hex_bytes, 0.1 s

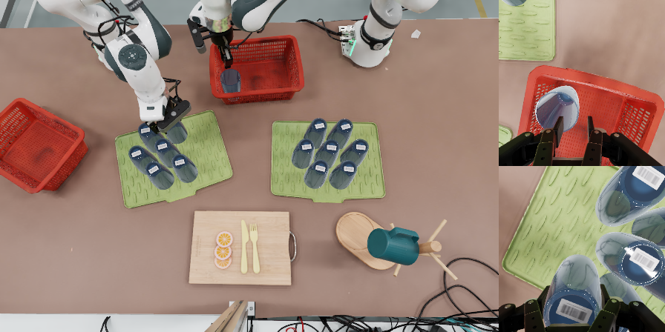R -305 928 511, 0 100 1, -68 1 -73, 68. L -111 865 731, 1 100 0, -32 0 95, 36. Camera 1040, -3 93 35, 100 3 0

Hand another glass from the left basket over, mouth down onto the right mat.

800800800800800800B25800800800800800800982
